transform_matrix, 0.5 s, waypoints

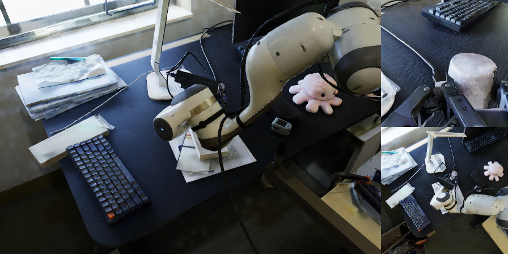R 604 266 73, 39 -88 -28, -91 -41 3, 42. Camera -81 880 791, 58 -42 -70, -59 -81 0
matrix: 0.146 -0.910 0.388 0.604 -0.241 -0.413 -0.878 0.266 0.959 0.035 -0.280 0.073; gripper: 0.042

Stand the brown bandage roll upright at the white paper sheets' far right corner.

matrix: 0.091 -0.916 0.390 0.594 -0.210 -0.400 -0.892 0.274 0.974 0.000 -0.229 0.071; gripper: 0.002
